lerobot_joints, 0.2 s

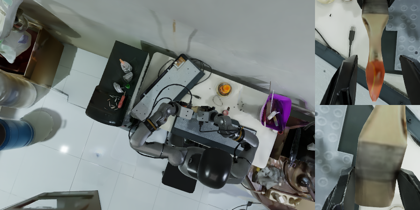R joints -66 -26 55 -26 6 66 50, 251 65 102, 19 52 -83, 92 21 34, 38. L joints 78 101 86 -32 -49 17 -52, 222 158 167, 31 -54 -78, -95 -11 -31, 39. Camera 75 248 1243, 10 5 -99, 35 -94 -1
{"right_j1.pos": -65.9, "right_j2.pos": -25.7, "right_j3.pos": 54.6, "right_j4.pos": -25.6, "right_j5.pos": 6.3, "right_j6.pos": 66.1, "right_j7.pos": 50.4, "right_grip.pos": 46, "left_j1.pos": 77.5, "left_j2.pos": 101.0, "left_j3.pos": 85.9, "left_j4.pos": -32.2, "left_j5.pos": -48.8, "left_j6.pos": 17.0, "left_j7.pos": -51.8, "left_grip.pos": 47}

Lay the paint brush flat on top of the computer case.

{"right_j1.pos": -65.9, "right_j2.pos": -25.7, "right_j3.pos": 54.6, "right_j4.pos": -25.6, "right_j5.pos": 6.3, "right_j6.pos": 66.1, "right_j7.pos": 50.4, "right_grip.pos": 0, "left_j1.pos": 79.2, "left_j2.pos": 105.3, "left_j3.pos": 83.5, "left_j4.pos": -31.4, "left_j5.pos": -48.5, "left_j6.pos": 16.8, "left_j7.pos": -47.3, "left_grip.pos": 49}
